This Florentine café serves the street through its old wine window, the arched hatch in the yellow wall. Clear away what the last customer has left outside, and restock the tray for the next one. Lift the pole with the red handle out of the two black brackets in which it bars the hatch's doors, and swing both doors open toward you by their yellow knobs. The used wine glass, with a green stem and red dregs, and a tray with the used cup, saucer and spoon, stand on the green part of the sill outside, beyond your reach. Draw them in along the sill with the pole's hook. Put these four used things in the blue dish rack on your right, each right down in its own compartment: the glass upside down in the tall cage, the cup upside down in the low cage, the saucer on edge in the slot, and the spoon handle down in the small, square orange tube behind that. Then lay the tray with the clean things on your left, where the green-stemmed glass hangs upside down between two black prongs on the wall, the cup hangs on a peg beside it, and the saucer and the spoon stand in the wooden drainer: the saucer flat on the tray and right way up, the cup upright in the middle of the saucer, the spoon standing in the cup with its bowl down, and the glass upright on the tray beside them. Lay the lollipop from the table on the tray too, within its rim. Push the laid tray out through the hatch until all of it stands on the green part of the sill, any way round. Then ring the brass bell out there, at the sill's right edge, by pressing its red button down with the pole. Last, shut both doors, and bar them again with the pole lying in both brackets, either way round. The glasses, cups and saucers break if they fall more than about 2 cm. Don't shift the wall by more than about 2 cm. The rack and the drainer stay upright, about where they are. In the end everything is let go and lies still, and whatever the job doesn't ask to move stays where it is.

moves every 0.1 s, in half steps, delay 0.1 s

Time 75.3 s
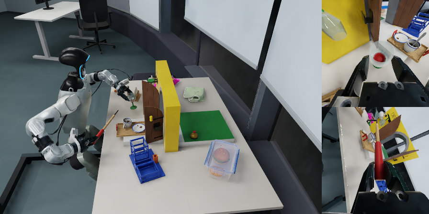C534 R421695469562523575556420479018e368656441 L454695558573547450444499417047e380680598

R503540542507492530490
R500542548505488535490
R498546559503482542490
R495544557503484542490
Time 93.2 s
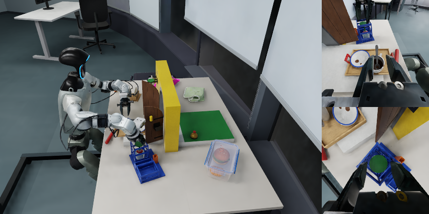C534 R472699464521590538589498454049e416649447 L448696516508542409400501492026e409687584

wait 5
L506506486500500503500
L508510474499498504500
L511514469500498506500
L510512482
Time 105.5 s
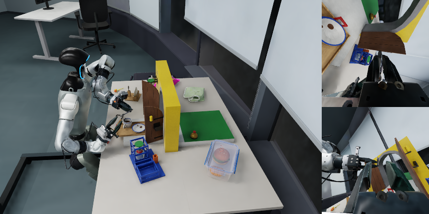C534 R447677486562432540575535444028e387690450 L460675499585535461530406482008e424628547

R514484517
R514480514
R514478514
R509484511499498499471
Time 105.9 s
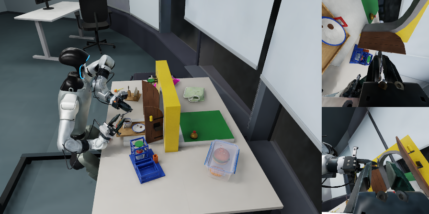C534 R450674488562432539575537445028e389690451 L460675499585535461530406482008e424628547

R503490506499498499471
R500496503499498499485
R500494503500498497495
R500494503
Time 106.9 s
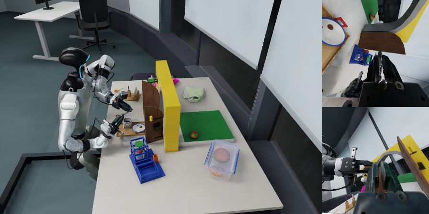C534 R451674489562432540575537445005e390690450 L460675500585535461530406482008e424628547

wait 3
L500500500500500500516
L500500500500502500516
L500500500500502500512
R504508496
R504508496 L501496499
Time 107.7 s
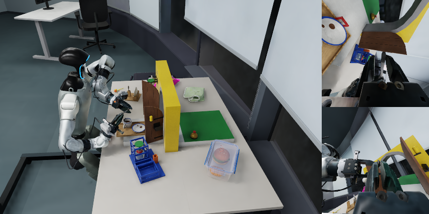C534 R450672490560431541577535447004e390690450 L460676500585536461531407482022e424628547

R503506497 L503496500
R501506499 L501496501
R501504499
hold
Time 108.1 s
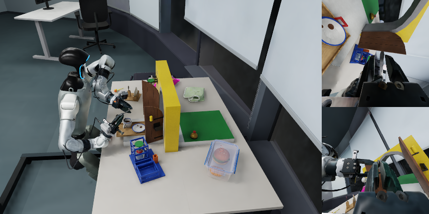C534 R451673489561432540576536446004e390690450 L460676500585535460530406482022e424628548

hold
hold
R507504496 L480492509
R515506493 L459484519
R522512483497500503496 L449488526494494509540
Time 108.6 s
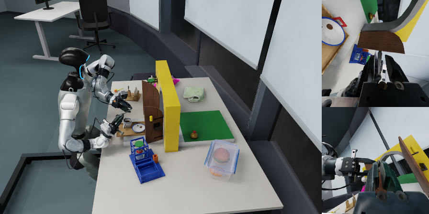C534 R451674489561432541576535446004e391690450 L458674501585533460528406483022e423627548

R525516474494502503496 L451496527490488516540
R528526455480506506496 L469508523485482524532
R528534438470508507496 L482514519482480527513
R524530442472508506496 L492514511483484523500
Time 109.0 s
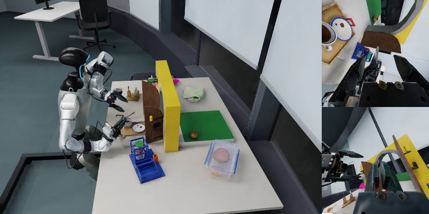C534 R455678483563438546574532441004e391688449 L452673505585539464539408492067e422624551

R525524435475508509496 L494516511483484523500
R529518428470508510496 L496516510480482526500
R528514429470506510496e491476483 L497514509483482523500
R536500432473504513496e497474483 L496514507482480524500
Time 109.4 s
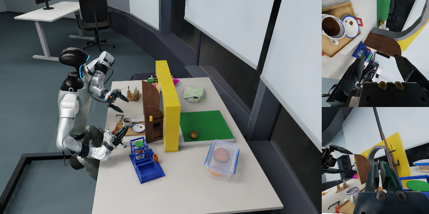C534 R458683472568451554571525434004e391682445 L452675507583546468550413505067e423625554

R543488430472502514496 L494516509480480526500
R539482443472500512496 L497514509482482524500
R549474450473500516496 L496514507479480524500
R560466456472500523496 L494516509478476528500
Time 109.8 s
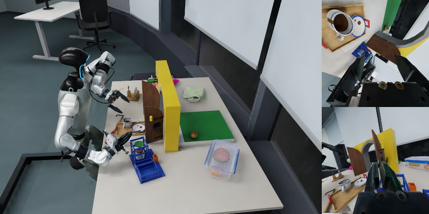C534 R464682464571467562569520431004e393676442 L452678508580553472558421519067e424627557

R570464465468500530496e532442487 L493518510473472533500
R570474474469502531496e532452493 L494516509473470533500
R565484482466504531496 L493516507472472531500
R561488481463508531496 L493514507472472531500
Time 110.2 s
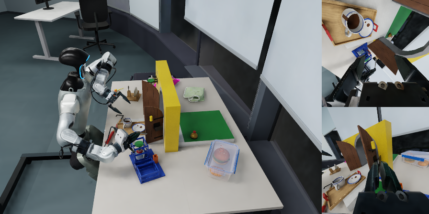C534 R476678461573492568568519429004e399667440 L451681511574563476566437540067e425629560

R552502478465512533496 L493512507472470531500
R548508477465514533496 L493512504473470533500
R545512471465516530496 L492514503473470533500e509526523
R539516466463518531496 L492512503472470531500e509528525
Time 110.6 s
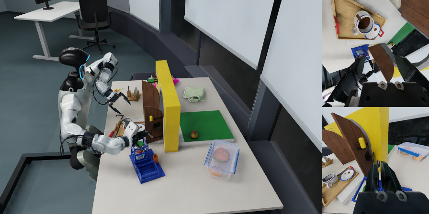C534 R484679460575521563562515423004e406661441 L451683513567572479566456560067e426632564

R536520463465518533496 L492510503471470530500
R532522462468518536496 L493506501471470530500
R528522469471516538496 L493508501472470531500
R521524479473512541496 L492508500472472531500
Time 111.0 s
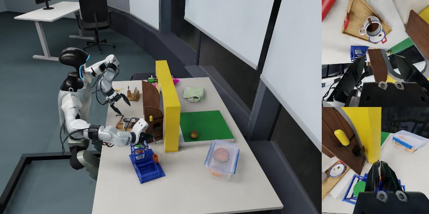C534 R491683457572547552554509416004e413657444 L450686514558579480559477577067e427636568

R511530486482508533496 L493506499475476526500
R504534487489506523496 L493502496479482521500
R503528489494506514496 L493500493485486516500
R506510497497502506496 L493498493487488513500
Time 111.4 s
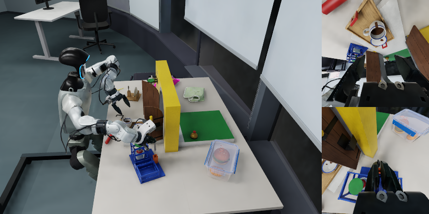C534 R492690456563564545551510414004e419656448 L450687515551583478550492586067e427638571

R507502499500502503496 L494498494489490511500
R507496499 L494498494490494510500
R508490500 L494502497485486516500
R507484499 L491504497478478523500
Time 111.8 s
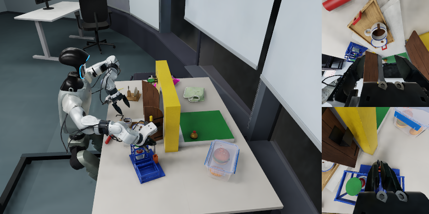C534 R492693455561566544550511414004e421657449 L450688516548585477545498589067e427640573

R507480499 L493506499472472529500
R506482500 L491504497471470530500
R507482501 L493500493479482521500
R507480501 L494494492489492511500
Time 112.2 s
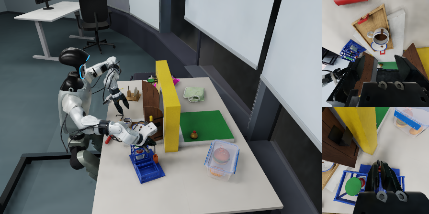C534 R492693456561566544550511414004e421657449 L449690517540588474528516595067e426642576

R506482497 L494492489493500504500
R504488499 L493494490
R503492497 L494494492
R501494499 L494494492
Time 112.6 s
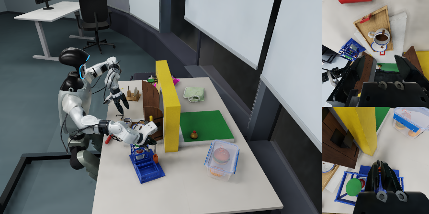C534 R492691455562565544550510414004e421657449 L449690517539588473527517595067e426642576

L494496492
L494498494
L497498497
hold
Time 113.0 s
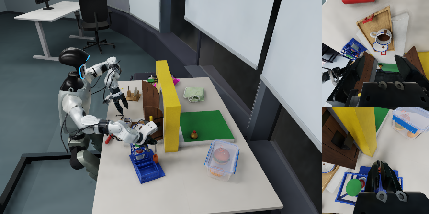C534 R492691455563565544550510414004e421657449 L448689516538588471528519594067e426642576

hold
hold
R501504496496500504496
R501508493494500506496
R501514487492500509496
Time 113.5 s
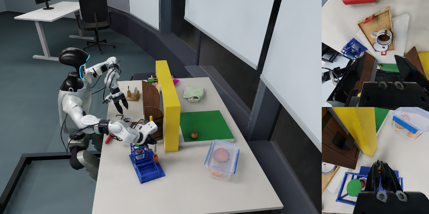C534 R493690455562565544550510414004e422656450 L448689516538588471528519594067e426642576

R500522489492498509496
R501522493493498507496
R499522496494498503496
R499520499
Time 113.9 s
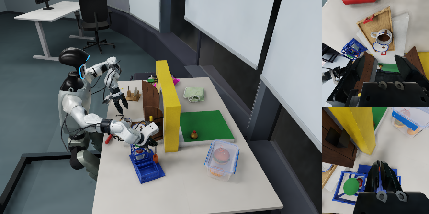C534 R493693454560568542549510414004e423657451 L448689516538588471528519594067e426642576

R499518501
R500518500
R500518503
R501518507
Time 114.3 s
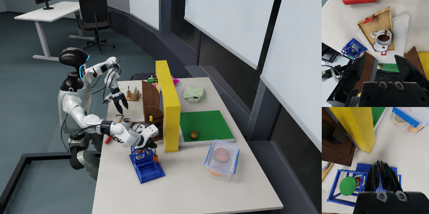C534 R492695453560569541550508414004e423658451 L448689516538588471528519594067e426642576

R501520507
R500520506
R501520504
R500522503
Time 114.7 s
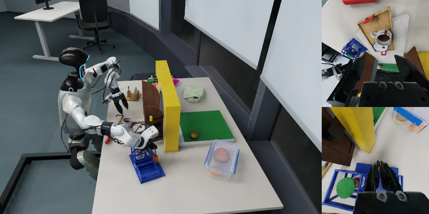C534 R493697454560569542550509414004e423659451 L448689516538588471528519594067e426642576

R500522503
R500520503
R501520504
R500520506
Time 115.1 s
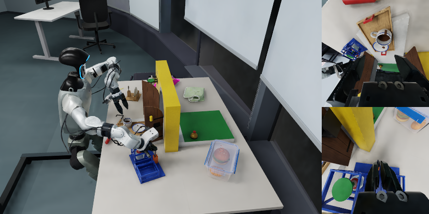C534 R493700454560569542550509414004e423660452 L448689516538588471528519594067e426642576

R500520503
R500520503
R499520504
R499514501
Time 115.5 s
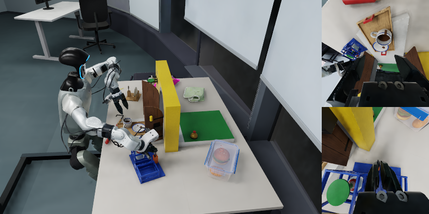C534 R493703454560569542550509414004e424662452 L448689516538588471528519594067e426642576

R499508504
R500506506
R500506506
R499506501
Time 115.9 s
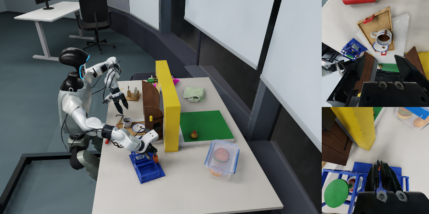C534 R493703454560569542550508414004e424662452 L448689516538588471528519594067e426642576

R499506501
R499504501
hold
hold
hold
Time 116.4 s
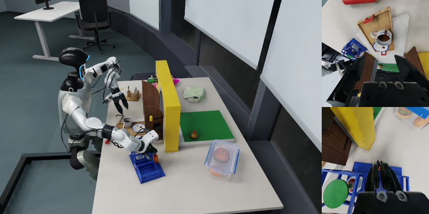C534 R493704454560569541550509414004e424662452 L448689516538588471528519594067e426643576

hold
R500502500500500500516 L500504503493488510500
R500502500500500500516 L499508504485478519500
R500500500500500500512 L499512507478468526500
L499512507475468529500
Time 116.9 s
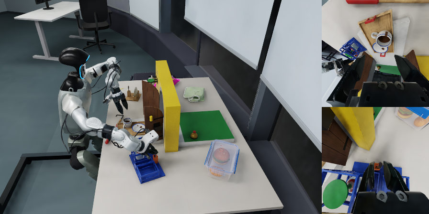C534 R493704454560569541550508414019e424662452 L448690517534589469516527595067e425644578

L497510506475468529500
L496510504475470529500
L499506501485480519500
L499502499493490510500
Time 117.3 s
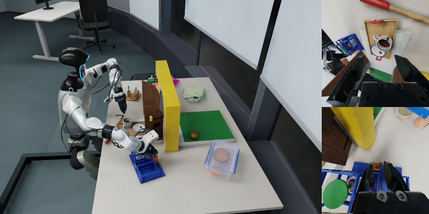C534 R493704454560569541550508414019e424662452 L448692518526589462494540591067e424647581

hold
hold
hold
hold
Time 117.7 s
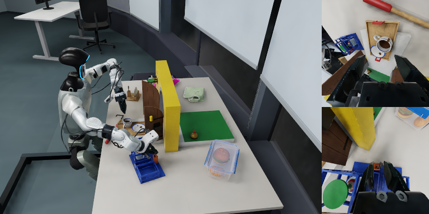C534 R493704454560569542550508414019e423662452 L448691517525589462492541591067e424647581

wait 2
R494488494 L499504501494488509500
R489476492 L499506504490476518500
R479452485 L497508506487468524500
R470434482 L496506504487468524500
R476446487 L497504503490478516500
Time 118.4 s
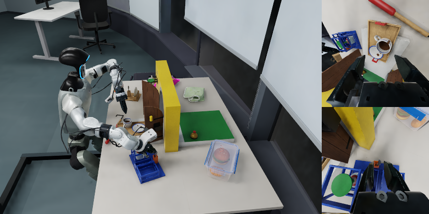C534 R489697451560569540550507414019e420659449 L448693518521589461473544585067e424649582

R470456507517496497531 L497504503489478517500
R465462524528492494531 L499504504489474520500
R459456533537488488518 L497506506486468526500
R465456547542486483500 L499506504486466526500
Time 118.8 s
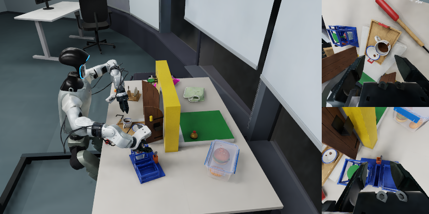C534 R482692452559564549552517416049e413656444 L448693519517589458455545577067e423650583

R468458553545484480500 L499506504486464526500
R468454550546486478500 L499504504486464526500
R469450548545486477500 L499506504485466524500
R469448546545488477500 L497506506485466524500
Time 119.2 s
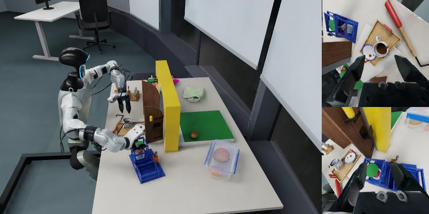C534 R475690459558546568559534427049e406656441 L448695520512588454432541561067e423652584

R471448544545488477500 L499504504485466524500
R469450543544488478500 L497504503486466526500
R469450540544488478500 L499504504486466526500
R468452538544488478500e470526493 L499504504486466526500e497524506
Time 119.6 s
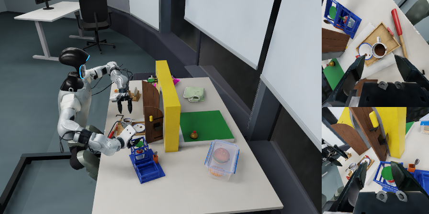C534 R468685467555522581567546442049e400658439 L448696520509586449416534542067e422654585

R466454537544488478500e470536493 L500504506485466524500e496526507
R465452538544488478500 L504502504486464523500
R465452538539488477500 L504500504486464523500
R464456537542490480500 L503502506487464524500
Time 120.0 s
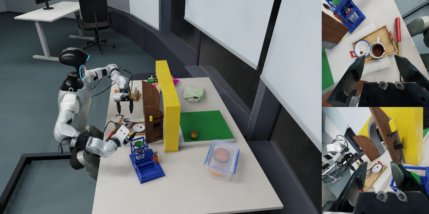C534 R461680474550496586575552459049e396663439 L448697521507582444405522520067e421658586

R462462536542490483500e470554504 L500504506486466526500
R461464534542488483500e469562509 L501502504486466523500
R461468531537488483500 L501502504487468521500
R463474529528488486500 L501502504489472520500
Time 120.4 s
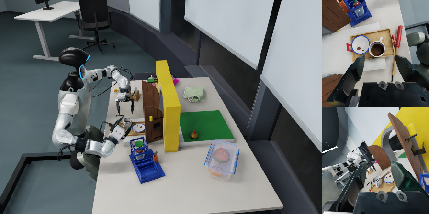C534 R455674480544468584581554478049e392671440 L448698522507579439400508499067e421661587

R469482523523492488500 L500502503490478516500
R480488514514496491500e485534513 L500500500494486509500
R483492511511496494500e485534513 L500498500497494503500
R485492510510496496500
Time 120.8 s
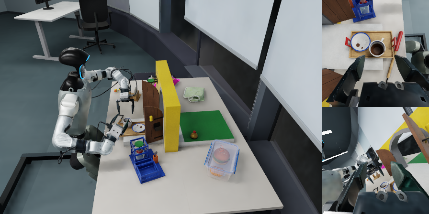C534 R451672484539456581585551488049e389677442 L448698523507577437401500489067e420663587

R483492511510496496500
R483494511510496496500
R483494511510496496500
R483494511510496496500e487526516
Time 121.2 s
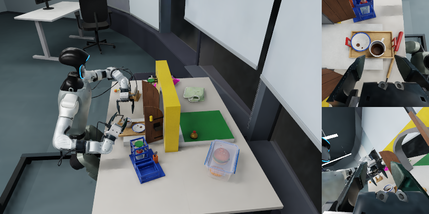C534 R449671486536450579586550493049e388681444 L448698523508577436401500488067e420663587

R486496509510498496500e487526516
R490498504
R493500501
R494500500
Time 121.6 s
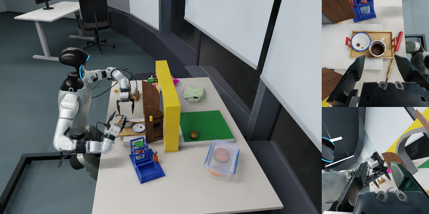C534 R448670487534446577587549496049e387684445 L448698523508577436401500488067e420663587

R496500501
R496500501
hold
hold
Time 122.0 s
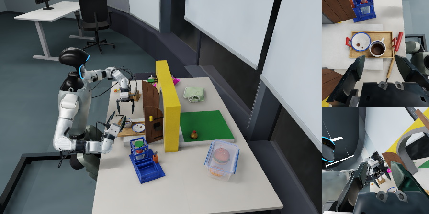C534 R448670487534446577587549496049e387684445 L448698523508577436401500488067e420663587

hold
hold
L503516489500502500500
L507528479503504500500
L510534476
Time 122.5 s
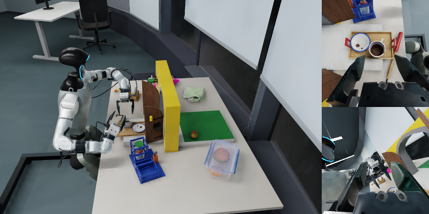C534 R447670487534446577587549496049e387684445 L448700520506576436400500490067e421664586

L513532484
L511524489
L508520491501500499500
L507518493
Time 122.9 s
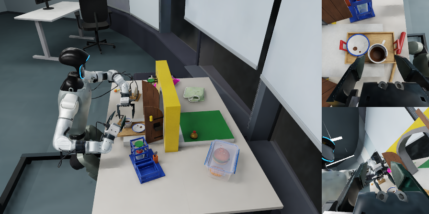C534 R447670487534446577587549496049e387684445 L449704518506577436400500491067e423666583

L506514494
L504514493
L504514490
L503514491
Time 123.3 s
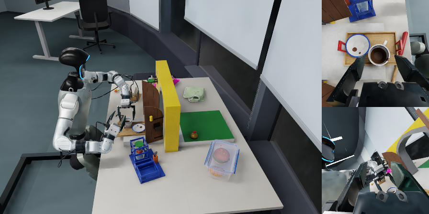C534 R447670487534446577587549496049e387684445 L450706516506577436400500491067e423667582

L503510494503502500460
L503506500501502499460
L503504500501500499460
L503502500501500499460
